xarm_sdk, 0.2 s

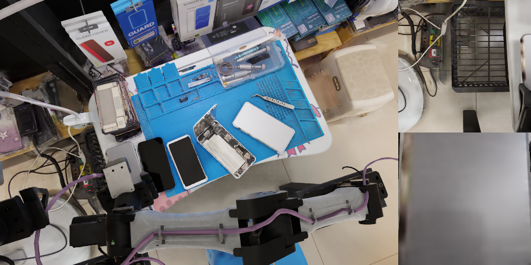R 198 197 32, 54 4 -84, 5 -100 -1, 76. L 208 340 240, 36 -1 -93, -1 -100 1, 77. Camera 156 23 745, 15 -5 -99, -30 -95 0
right.set_servo_cartesian([197.6, 196.5, 31.5, -179.1, -33.1, 2.4])
right.set_gripper_position(717)
left.set_servo_cartesian([208.2, 339.5, 239.9, 179.7, -21.3, -0.3])
left.set_gripper_position(728)

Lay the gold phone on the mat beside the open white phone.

right.set_servo_cartesian([196.2, 191.0, 24.8, -181.6, -33.8, 3.8])
right.set_gripper_position(578)
left.set_servo_cartesian([208.2, 339.4, 239.9, 179.7, -21.3, -0.3])
left.set_gripper_position(721)
